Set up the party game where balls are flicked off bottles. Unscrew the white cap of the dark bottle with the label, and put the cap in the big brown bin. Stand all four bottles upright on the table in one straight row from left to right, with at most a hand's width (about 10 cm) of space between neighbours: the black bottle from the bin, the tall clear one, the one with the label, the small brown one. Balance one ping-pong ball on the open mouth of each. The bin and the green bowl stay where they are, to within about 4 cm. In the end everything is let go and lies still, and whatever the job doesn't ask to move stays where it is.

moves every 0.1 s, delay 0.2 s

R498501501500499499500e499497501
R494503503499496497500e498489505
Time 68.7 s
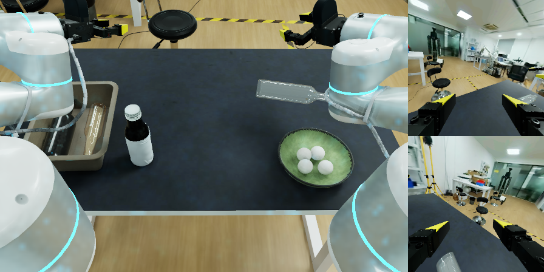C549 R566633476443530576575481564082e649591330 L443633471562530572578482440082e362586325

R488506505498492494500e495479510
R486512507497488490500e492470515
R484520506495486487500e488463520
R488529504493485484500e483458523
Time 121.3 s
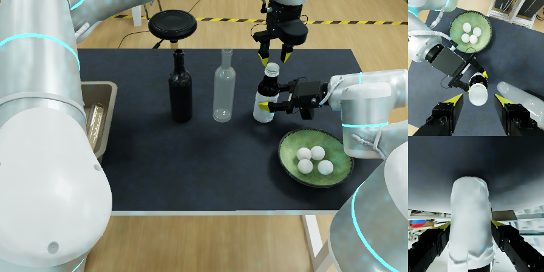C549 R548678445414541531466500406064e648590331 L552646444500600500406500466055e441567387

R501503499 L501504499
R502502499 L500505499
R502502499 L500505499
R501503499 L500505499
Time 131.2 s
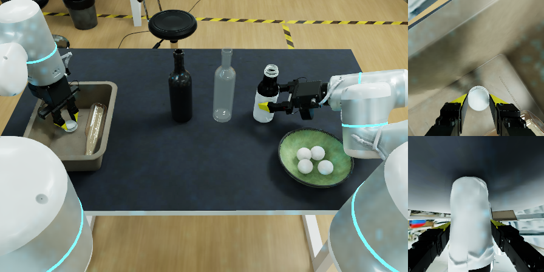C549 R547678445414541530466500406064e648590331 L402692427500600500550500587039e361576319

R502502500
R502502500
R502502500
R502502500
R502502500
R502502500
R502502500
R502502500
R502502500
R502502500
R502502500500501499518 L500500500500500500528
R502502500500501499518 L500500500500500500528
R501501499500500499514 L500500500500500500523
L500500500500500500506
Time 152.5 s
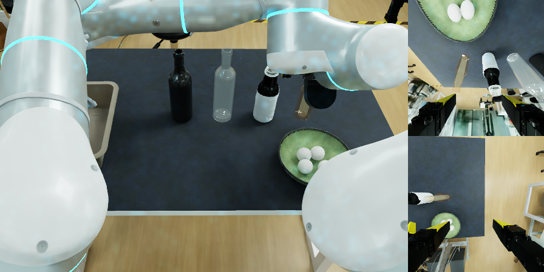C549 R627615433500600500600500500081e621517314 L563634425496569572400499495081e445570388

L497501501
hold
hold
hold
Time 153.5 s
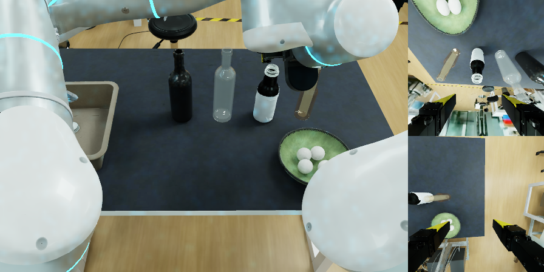C549 R627615433500600500600500500081e621517314 L545627432489573568401500484081e426566383

L356478536489471492500e411502452
L348488522486470490500e408511441
L400496513491480494500e443509460
L401504502490481492500e446515454
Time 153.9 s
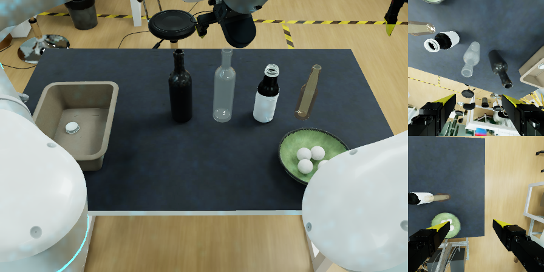C549 R627615433500600500600500500081e621517314 L497618443477585548413504451081e399566369

L391517481485479488500e439526440
L370524474483473485500e433536424
L382531465482475484500e443539422
L403534460483479484500e456539427
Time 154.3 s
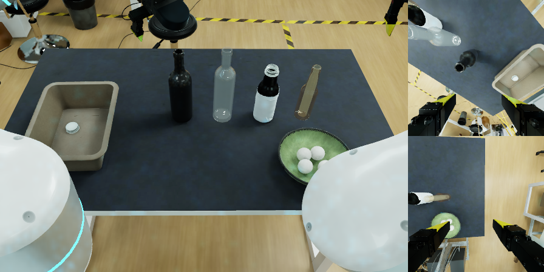C549 R627615433500600500600500500081e621517314 L459622438481595524429504429081e376575349

L424533461486483486500e469535436
L446528467490487489500e479527450
L467518478494492493500e488517468
L484509490497496497500e495507485
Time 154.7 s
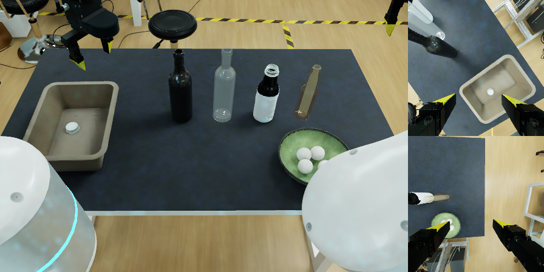C549 R627615433500600500600500500081e621517314 L430634424498600502447501415081e362587327

L495503498
L499502500
hold
hold
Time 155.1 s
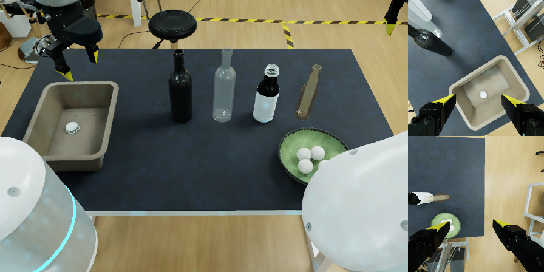C549 R627615433500600500600500500081e622518314 L426636421500600500449500414081e360590321

R500510495499498499500e503503500
R499537482497492498500e512510496
R493570464495483497500e523520491
R480595444493476498500e532529485
R461604432493470500500e536536482
R442600427496465502500e536540480
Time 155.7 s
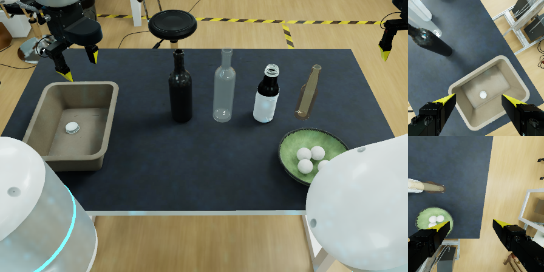C549 R626639422506600496597495523081e629525311 L426636421500600500450500414081e360590321

R426586427499464505500e533541480
R420565431500467507500e527538482
R429543444501474507500e520531486
R452523464501484505500e512520491
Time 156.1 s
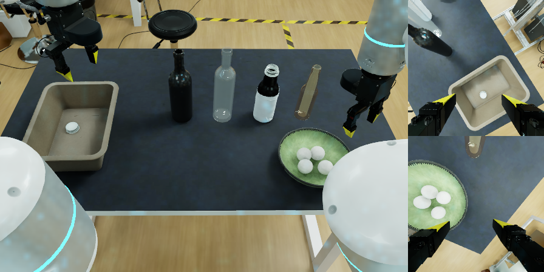C549 R601674397505600498574498567081e641539305 L426636421500600500450500414081e360590321

R479508484501494503500e505508495
R495501497
hold
hold
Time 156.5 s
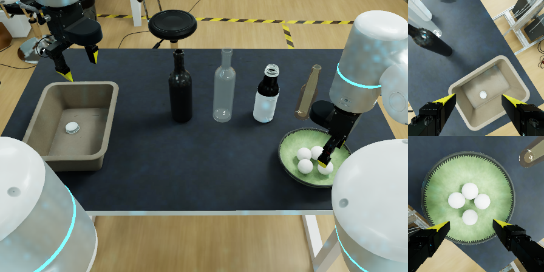C549 R588680388500600500564500577081e646546302 L426636421500600500450500414081e360590321

hold
R501502499500500499471
R501504499500500499471
R500505498499500500484
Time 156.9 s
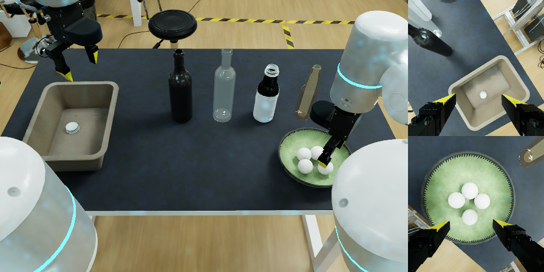C549 R589680388500600500564500577068e646546302 L426636421500600500450500414081e360590321

R499506498
R500507498
R500508499
R500511499
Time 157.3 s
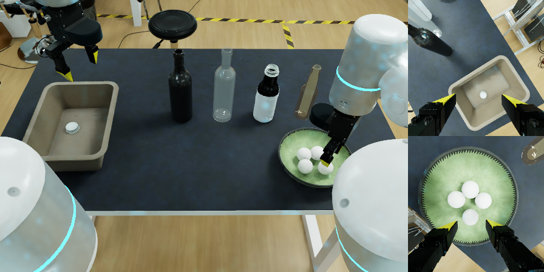C549 R589682387500600500564500577052e646547303 L426636421500600500450500414081e360590321

R500514500
R500515499
R500515500
R500509500
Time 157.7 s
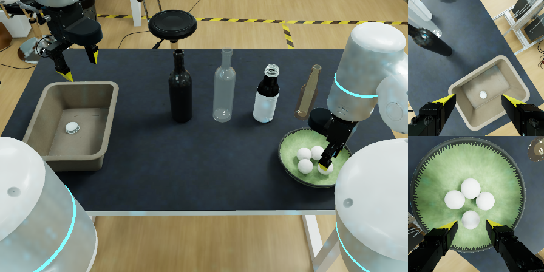C549 R589687387500600500564500577052e647549304 L426636421500600500450500414081e360590321

R500506500
R500505501
R500504500500500500480
R500502500500500500480
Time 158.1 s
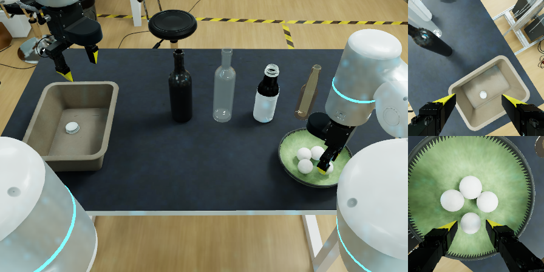C549 R589690387500600499564500577052e647551306 L426636421500600500450500414081e360590321

R500501501500500500490
R500500501500500500494
R500500501500500500494
R500500501500500500494
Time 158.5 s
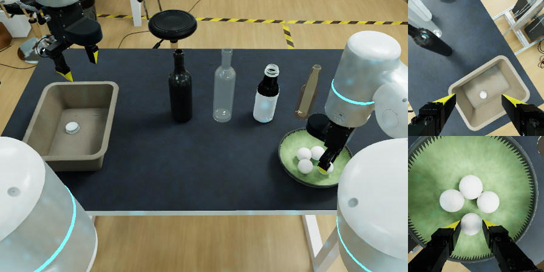C549 R589690387500600499564500577039e647551306 L426636421500600500450500414081e360590321

R500495500500500500504
R500489500
R500485501
R500484501
R500484500
R500485500
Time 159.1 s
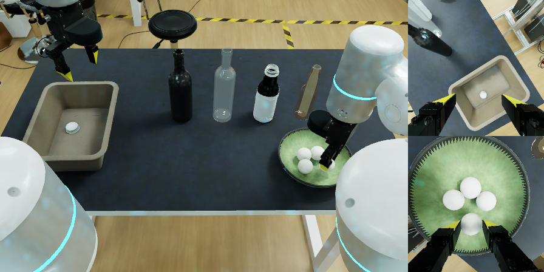C549 R589686387500600499564500577039e647549304 L426636421500600500450500414081e360590321

R499485501
R499484501
R499490501
R500496500
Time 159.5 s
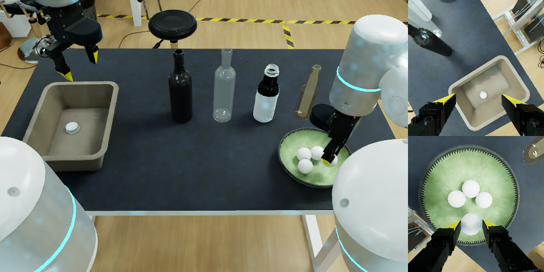C549 R589680387500600499564501577039e646546302 L426636421500600500450500414081e360590321

hold
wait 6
R494495509500498499500e498498509
R477483531501495499500e494497531
R448467560502490500500e486496558
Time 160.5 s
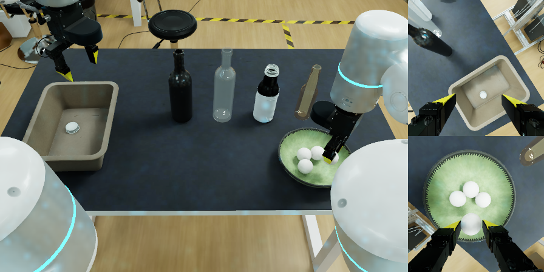C549 R588679387501600499564500577039e644545306 L426636421500600500450500414081e360590321

R415452576502486502500e475498581
R382442575502482505500e464500593
R417462546502488504500e474501560
R408461531501488505500e469504557
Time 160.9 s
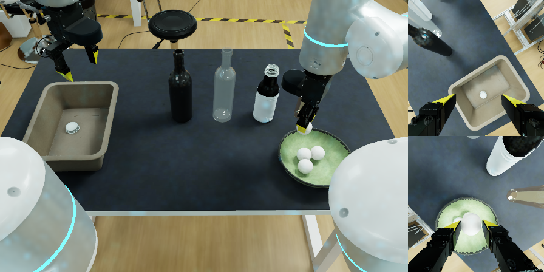C549 R560662411498600498551502586039e637544326 L426636421500600500450500414081e360590321

R392455520497487507500e461507563
R379449516498485509500e456509563
R418467505499489506500e468507541
R463486503500495503500e485503518
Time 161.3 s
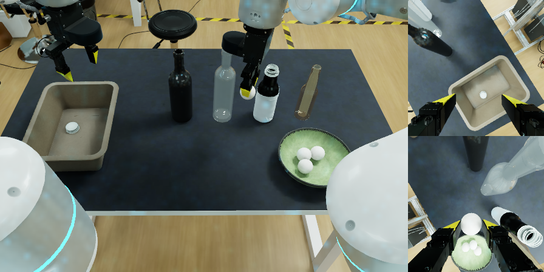C549 R522645419490599495535509593039e626545348 L426636421500600500450500414081e360590321

R491497502
hold
hold
hold
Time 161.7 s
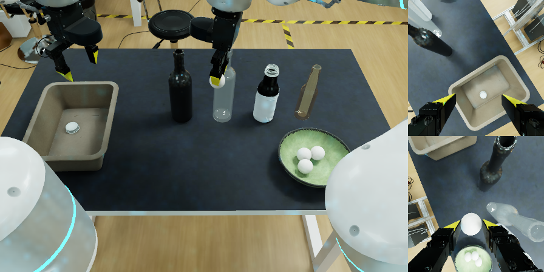C549 R513642420488599494531509595039e619546356 L426636421500600500450500414081e360590321

R496494510501500499500e492496505
R484478530504498495500e471487517
R465460549506496493500e447480529
R445452554506495493500e432482536
R440458544504496495500e434490533
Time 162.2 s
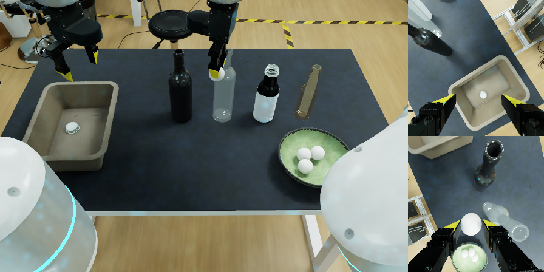C549 R509635430496600497529504596039e610542361 L426636421500600500450500414081e360590321

R452473526502498499500e454498523
R475488512e480501510
R493496504
hold
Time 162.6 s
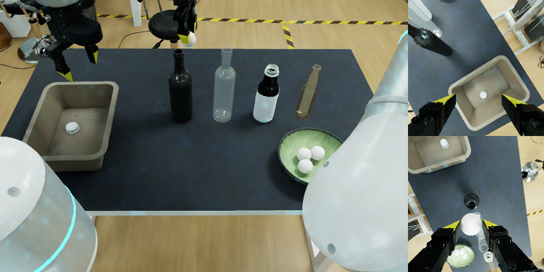C549 R492624442500600500526500597039e592539370 L426636421500600500450500413081e360590321

hold
hold
R495502501
R490505502
R487507502
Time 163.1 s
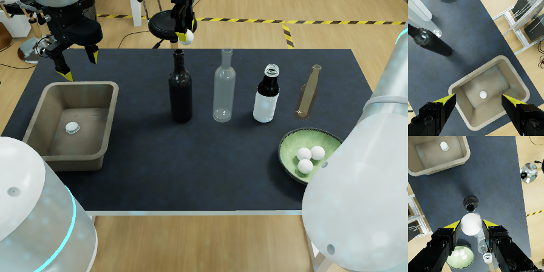C549 R492624442500600500526500597039e590539371 L426636421500600500450500413081e360590321

R487508502
R492508502
R495508502
R499508502
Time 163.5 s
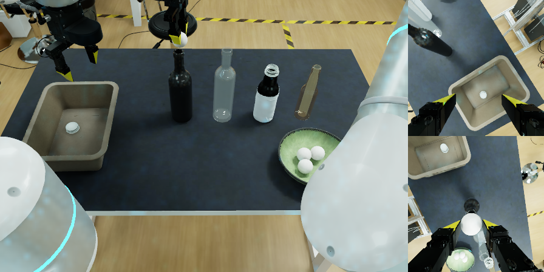C549 R487627442500600500526500597039e588540373 L426636421500600500450500413081e360590321

R501510501
R501507501
R501503500
R500501500500500500514
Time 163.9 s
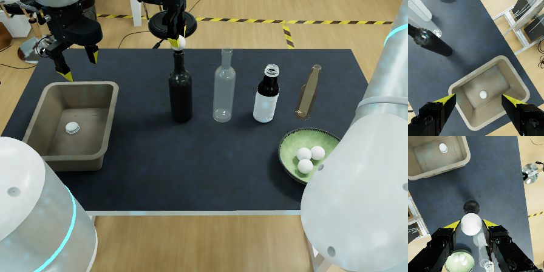C549 R487630443500600500526500597039e587541374 L426636421500600500450500413081e360590321

R500501501500500500514
R500501501500500500509
hold
hold
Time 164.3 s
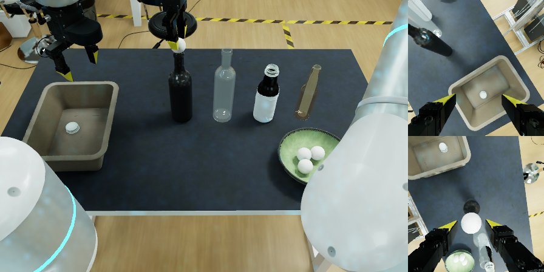C549 R487630443500600500526500597052e587541374 L426636421500600500450500413081e360590321

hold
R501494500
R500488500
R499487501
R499486501
R500485500
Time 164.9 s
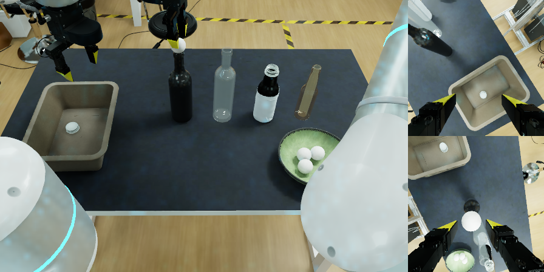C549 R487627443500600500526500597052e587541373 L426636421500600500450500413081e360590321

R499486500
R499485501
R500485500
R499487500
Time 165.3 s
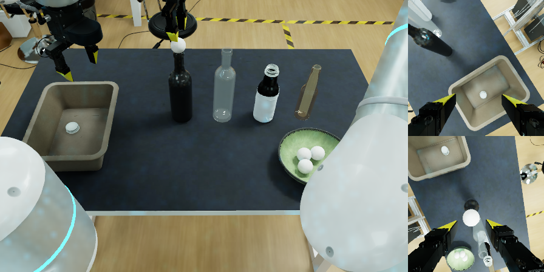C549 R487623443501600500526500597052e587539373 L426636421500600500450500413081e360590321

R499492501
R499497500
hold
hold
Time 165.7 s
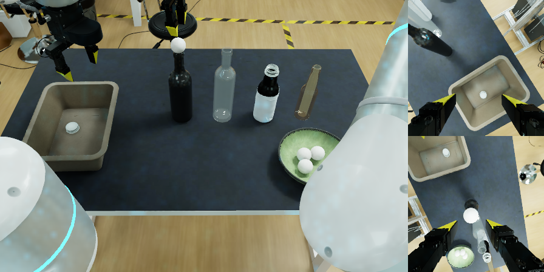C549 R487620443500600500526500597052e588538372 L426636421500600500450500413081e360590321

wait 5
R510497501501499500500e508498495
R535493503504496500500e530495484
R568491505507493501500e558494468
R596498499507492502500e580500451
R612514487505493502500e591511439
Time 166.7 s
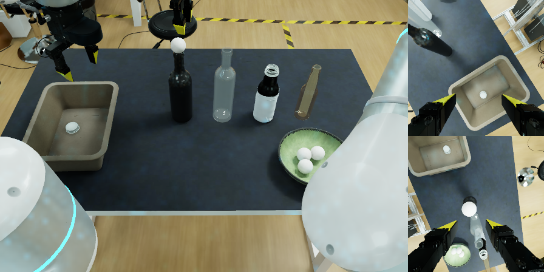C549 R498617444499600505518495598052e599539365 L426636421500600500450500413081e360590321

R610533471502494502500e590525432
R592546459500494504500e579535433
R566546457498494505500e560535441
R539535466498497503500e536525461
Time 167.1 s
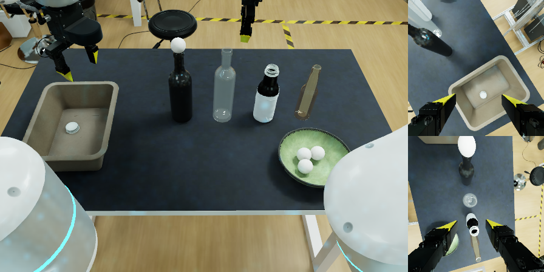C549 R537625436492599511505489599052e628545344 L426636421500600500450500413081e360590321

R516517484e514511483
R503505494
hold
hold
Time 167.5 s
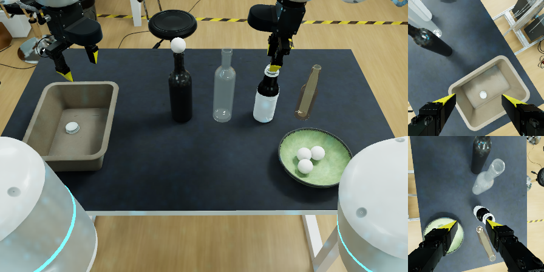C549 R547634427490599509503491600052e640553332 L426636421500600500450500413081e360590321

hold
R516513497500498499500e507506492
R554545485499495495500e522521470
R590584463497493492500e535540443
R598608436494491492500e538552426
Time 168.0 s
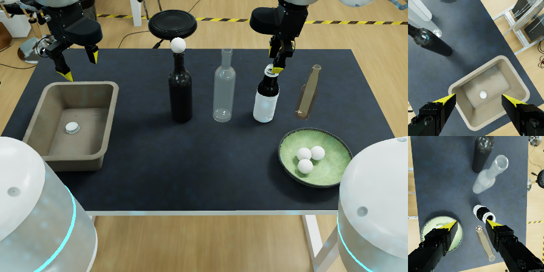C549 R555640426492599510497490599052e644557326 L426636421500600500450500413081e360590321

R557571449494497496500e522533450
R535561446493497499500e514529457
R524550457496493499500e510526465
R515536466495498500500e506517477
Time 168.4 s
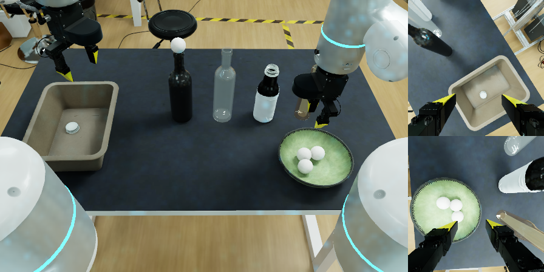C549 R582670408500600505484495599052e653571307 L426636421500600500450500413081e360590321

R503509489
hold
hold
hold
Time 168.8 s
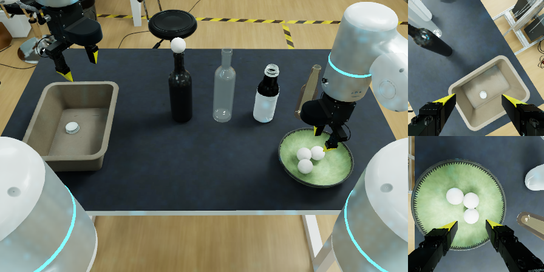C549 R586680400500600500482500598052e655576300 L426636421500600500450500413081e360590321

R499505501
R499511501
R500510500
R500511499
R500514501
R500511500
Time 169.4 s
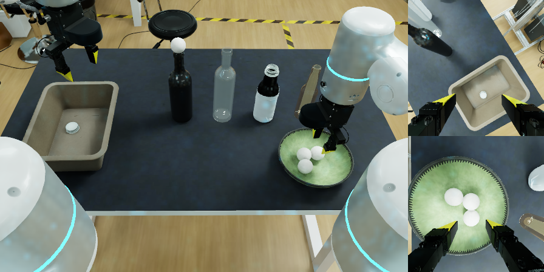C549 R586683400500600500482500598052e655578301 L426636421500600500450500413081e360590321

R500511499
R501513500
R500511499
R500507500
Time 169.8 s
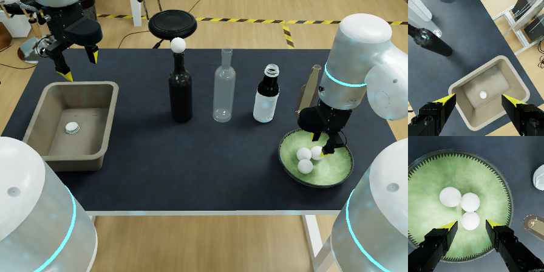C549 R586688400500600500482499598052e655580302 L426636421500600500450500413081e360590321

R500506501
R500505500500501499480
R500503500500501499480
R500501500500500500490
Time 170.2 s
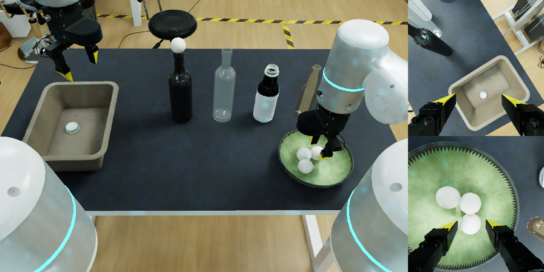C549 R586690400500600500483500598043e655581302 L426636421500600500450500413081e360590321

R501501500500500500494
R501501500500500500494
R501501500500500500494
R501495500500500500504
R501489500
R500485500
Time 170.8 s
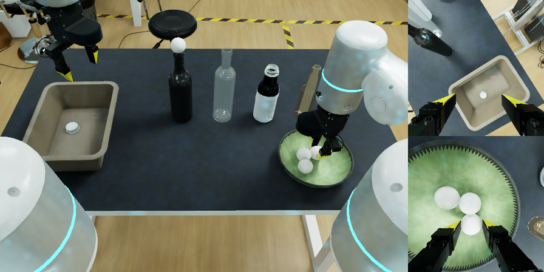C549 R586690400500600500483500598039e655581303 L426636421500600500450500413081e360590321

R499484501
R499484501
R500484501
R500484501
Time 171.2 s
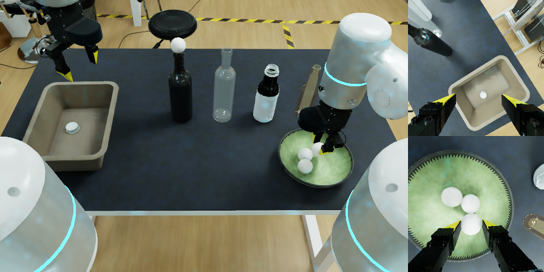C549 R586684400500600500483500599039e655578302 L426636421500600500450500413081e360590321

R500484501
R499489501
R499495501
hold
